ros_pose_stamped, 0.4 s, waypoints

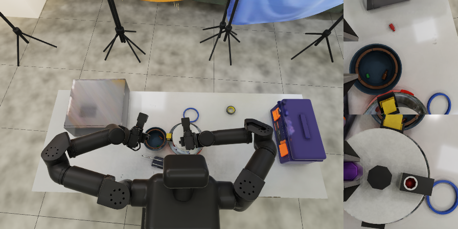R 306 -41 184, 21 3 -98, 16 -99 1, 28. L 324 213 243, 33 -11 -94, -31 -95 0, 49. Camera -19 35 1404, 38 1 -92, 3 -100 0
right_pose: {position: {x: 0.3063, y: -0.0408, z: 0.1838}, orientation: {x: -0.991, y: -0.080, z: -0.105, w: 0.005}}
right_gripper: {position: 0.0279}
left_pose: {position: {x: 0.3238, y: 0.2134, z: 0.2434}, orientation: {x: 0.973, y: -0.155, z: 0.172, w: 0.028}}
left_gripper: {position: 0.0486}

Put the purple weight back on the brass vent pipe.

right_pose: {position: {x: 0.3063, y: -0.0409, z: 0.1839}, orientation: {x: -0.991, y: -0.081, z: -0.104, w: 0.004}}
right_gripper: {position: 0.0422}
left_pose: {position: {x: 0.3238, y: 0.2135, z: 0.2435}, orientation: {x: 0.973, y: -0.154, z: 0.172, w: 0.027}}
left_gripper: {position: 0.0501}
